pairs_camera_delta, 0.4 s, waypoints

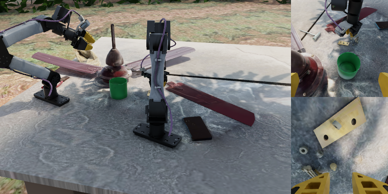R 64 -40 1472, 1 86 50, 67 -38 64, 22. L -265 -261 1406, 89 38 25, 5 47 -88, 92. Camera 711, -1 -88 -48

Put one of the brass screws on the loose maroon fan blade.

R: position x=-1 y=+6 z=-5 rotation rx=-2.0 ry=-0.4 rz=-0.1 grip=+1 | L: position x=+6 y=-11 z=-17 rotation rx=+0.5 ry=+5.6 rz=-0.3 grip=+1
